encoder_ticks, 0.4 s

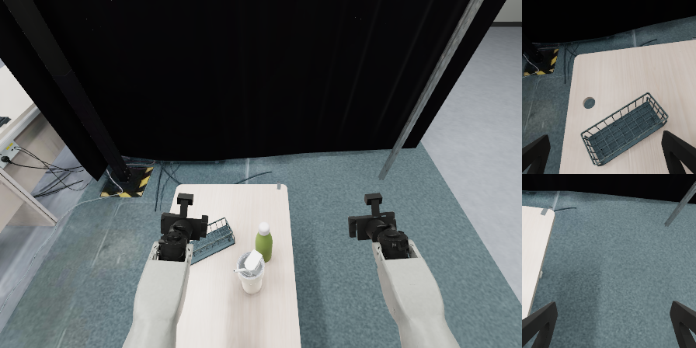R joints 5 -8 0 97 1 -41 1, 604 -283 370, 78 -7 -62, 2 -99 14, 89. L joints -5 9 0 -98 -1 40 0, 603 292 378, 80 9 -60, -1 -99 -17, 89. Torso joints -65. Base. Camera 158 59 1096, 66 0 -75, 0 -100 0
2102,1955,2050,3148,2054,1586,2056,89,1988,2146,2049,938,2037,2499,2045,89,-65,0,0,2048

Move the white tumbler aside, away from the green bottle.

2102,1955,2050,3148,2054,1586,2056,89,1988,2146,2049,938,2037,2499,2045,89,-65,18,10,2034
